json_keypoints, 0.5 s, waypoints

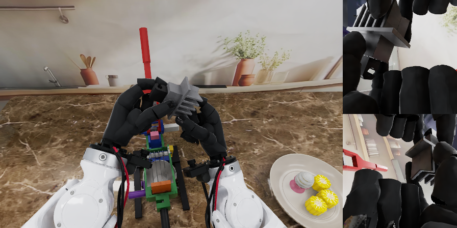R 439 -23 340, -6 54 84, -99 -11 0, 35, tips 0 -124 202, 12 -168 193, -25 -133 94, -8 -135 88, 8 -125 80. L 438 -5 379, 8 -83 55, 100 9 0, 23, tips -6 132 199, 2 160 189, -23 131 94, -13 128 84, 4 124 76. Camera 160 -10 625, 69 0 -73, 0 -100 0
{"right": {"points": [445.9, -88.2, 239.7, 466.3, -20.0, 340.2, 411.3, -25.9, 340.1], "thumb": [-0.2, -124.2, 201.9], "index": [11.6, -167.7, 193.3], "middle": [-25.5, -133.3, 93.9], "ring": [-7.9, -135.4, 87.9], "little": [8.1, -124.8, 79.8]}, "left": {"points": [428.1, 94.6, 312.9, 459.0, -3.4, 378.6, 416.0, -7.4, 378.7], "thumb": [-6.3, 131.8, 198.8], "index": [2.4, 160.4, 189.2], "middle": [-22.7, 130.7, 94.1], "ring": [-13.1, 128.4, 84.4], "little": [4.4, 123.6, 75.9]}}

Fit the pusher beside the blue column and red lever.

{"right": {"points": [446.9, -89.4, 240.0, 449.6, -23.8, 341.0, 429.7, -25.9, 340.9], "thumb": [-0.3, -124.1, 202.0], "little": [8.3, -124.7, 79.9]}, "left": {"points": [428.1, 94.9, 311.8, 462.3, -2.7, 377.5, 413.3, -7.4, 377.6], "thumb": [-8.8, 129.9, 199.7], "index": [1.4, 162.2, 190.3]}}
